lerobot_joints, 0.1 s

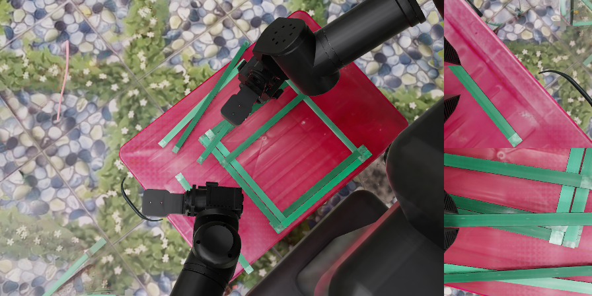R joints -57 -26 101 -86 -5 53 37, 407 -114 53, 11 1 -99, 98 17 11, 14. L joints -23 43 -75 -107 123 -21 71, 277 143 60, 7 2 -100, 69 -73 3, 31. Camera 158 220 1230, 17 -16 -97, -68 -73 0
{"right_j1.pos": -57.3, "right_j2.pos": -26.0, "right_j3.pos": 101.4, "right_j4.pos": -86.3, "right_j5.pos": -4.7, "right_j6.pos": 52.7, "right_j7.pos": 37.4, "right_grip.pos": 15, "left_j1.pos": -23.5, "left_j2.pos": 42.6, "left_j3.pos": -74.5, "left_j4.pos": -107.0, "left_j5.pos": 122.8, "left_j6.pos": -20.5, "left_j7.pos": 71.3, "left_grip.pos": 33}

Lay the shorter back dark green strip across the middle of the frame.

{"right_j1.pos": -53.9, "right_j2.pos": -29.6, "right_j3.pos": 99.6, "right_j4.pos": -94.5, "right_j5.pos": -6.1, "right_j6.pos": 59.5, "right_j7.pos": 33.6, "right_grip.pos": 8, "left_j1.pos": -23.5, "left_j2.pos": 42.6, "left_j3.pos": -74.5, "left_j4.pos": -107.0, "left_j5.pos": 122.8, "left_j6.pos": -20.5, "left_j7.pos": 71.3, "left_grip.pos": 34}
